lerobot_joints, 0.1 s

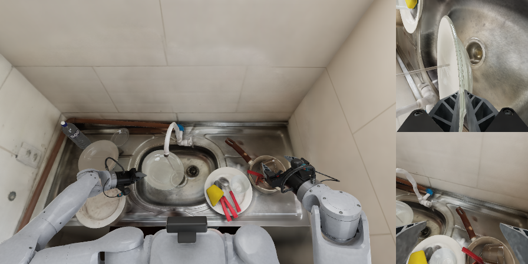R joints -25 65 60 -130 122 50 33, 256 -292 411, 77 24 -59, 30 -96 0, 82. L joints 62 17 -36 -122 26 -39 -1, 319 218 88, 31 -71 -64, -25 58 -77, 5. Camera 8 -23 1082, 48 -2 -88, -2 -100 1
{"right_j1.pos": -24.6, "right_j2.pos": 65.5, "right_j3.pos": 60.5, "right_j4.pos": -130.0, "right_j5.pos": 121.6, "right_j6.pos": 49.6, "right_j7.pos": 33.2, "right_grip.pos": 99, "left_j1.pos": 61.9, "left_j2.pos": 17.3, "left_j3.pos": -36.4, "left_j4.pos": -122.0, "left_j5.pos": 25.8, "left_j6.pos": -39.0, "left_j7.pos": -1.0, "left_grip.pos": 6}

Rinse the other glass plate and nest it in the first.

{"right_j1.pos": -24.6, "right_j2.pos": 65.5, "right_j3.pos": 60.5, "right_j4.pos": -130.0, "right_j5.pos": 121.6, "right_j6.pos": 49.6, "right_j7.pos": 33.2, "right_grip.pos": 99, "left_j1.pos": 64.1, "left_j2.pos": 11.7, "left_j3.pos": -36.0, "left_j4.pos": -121.4, "left_j5.pos": 28.5, "left_j6.pos": -35.6, "left_j7.pos": -4.6, "left_grip.pos": 0}
